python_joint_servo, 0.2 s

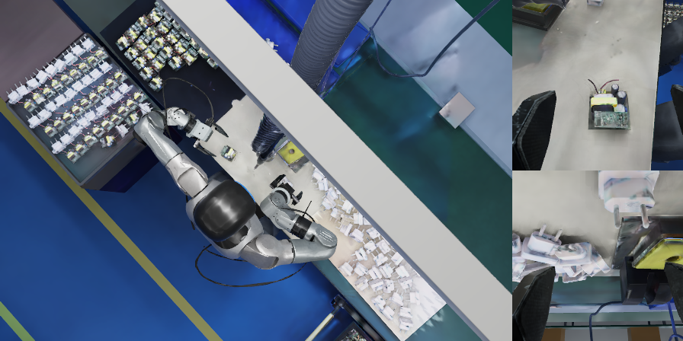R joints -61 -46 93 -46 -77 18 92, 214 -68 81, 57 0 -82, 0 100 0, 69. L joints -10 95 -78 10 -58 -67 -45, 132 193 82, 23 -87 -43, -97 -26 0, 69. Camera 74 -35 1514, 6 6 -100, 72 -69 0
right.servo_j([-1.060, -0.800, 1.626, -0.799, -1.349, 0.321, 1.599])
right.gripper.move(0.069)
left.servo_j([-0.176, 1.662, -1.365, 0.174, -1.008, -1.172, -0.780])
left.gripper.move(0.069)

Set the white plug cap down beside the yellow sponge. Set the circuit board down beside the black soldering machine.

finish()
